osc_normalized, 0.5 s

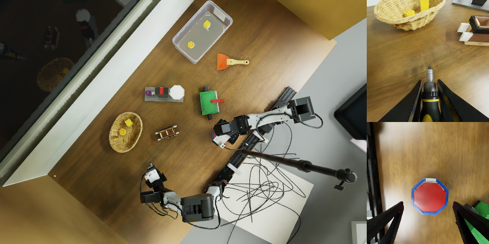R 161 16 81, 3 32 -95, 100 -1 2, 84. L 332 398 41, 70 -32 -64, -42 -91 0, 26. Camera 314 157 1424, 4 -5 -100, -77 -64 0

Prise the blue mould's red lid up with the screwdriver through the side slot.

[-0.010, -0.003, -0.021, -0.060, 0.021, 0.003, -0.80, -0.001, -0.001, -0.002, -0.006, 0.005, 0.008, 1.00]
